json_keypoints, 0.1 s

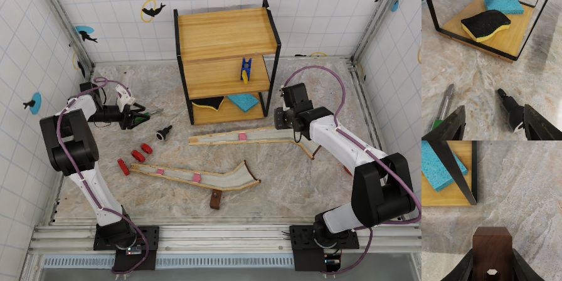R 369 -210 136, 61 3 -79, 8 -100 2, 30. L 411 275 108, 32 -81 -49, -88 -45 16, 50. Camera -179 5 951, 49 3 -87, 0 -100 -4
{"right": {"points": [295.7, -213.6, 231.2, 366.8, -184.7, 135.6, 370.7, -234.6, 136.6]}, "left": {"points": [372.6, 371.6, 167.6, 380.6, 258.9, 114.0, 442.2, 290.4, 102.8]}}

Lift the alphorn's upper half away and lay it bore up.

{"right": {"points": [303.5, -216.2, 207.1, 359.4, -200.3, 100.5, 360.9, -237.0, 102.2]}, "left": {"points": [375.2, 395.2, 148.1, 385.6, 284.4, 91.2, 447.6, 315.7, 84.3]}}
